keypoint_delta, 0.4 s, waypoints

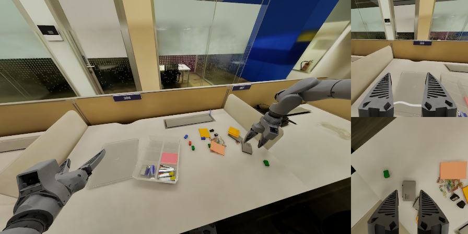R 514 551 408, -1 100 1, -91 -1 42, 74. L -385 397 228, -33 39 86, 93 0 36, 119. Base. Camera 631, 0 62 78, 100 0 0

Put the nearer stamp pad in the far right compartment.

R500560499505500496497501500 L500500500496500498504500502 B500500500
